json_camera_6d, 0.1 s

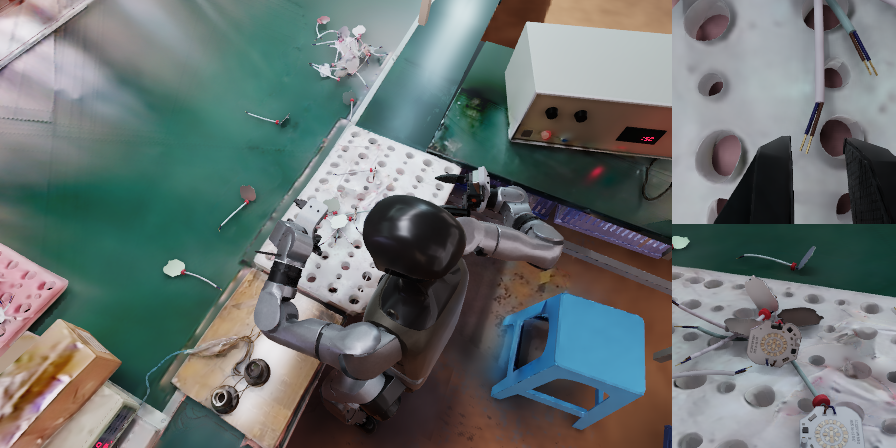R 249 -75 983, -98 -13 12, 17 -84 51, 82. L -47 31 993, 31 5 95, 82 48 -29, 14. Camera 983, 0 -52 -86
{"right": {"position": [0.249, -0.075, 0.983], "rotation": [-0.034, -0.525, -0.851, 0.172, -0.841, 0.512], "gripper": 0.082}, "left": {"position": [-0.047, 0.031, 0.993], "rotation": [0.473, -0.874, -0.109, 0.825, 0.483, -0.293], "gripper": 0.014}}

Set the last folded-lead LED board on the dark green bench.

{"right": {"position": [0.248, -0.075, 0.983], "rotation": [-0.034, -0.525, -0.850, 0.172, -0.841, 0.512], "gripper": 0.082}, "left": {"position": [-0.042, 0.025, 0.988], "rotation": [0.480, -0.868, -0.130, 0.811, 0.495, -0.311], "gripper": 0.013}}
